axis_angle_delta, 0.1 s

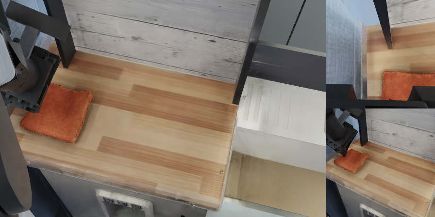R 289 200 24, 50 14 -85, -7 -98 -21, 28. Camera -8 -124 610, 50 13 -85, 26 -97 0

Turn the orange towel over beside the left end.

position: -0.1 0.0 -0.1; rotation: 0.32 0.02 0.95 0.1; gripper: 0.0
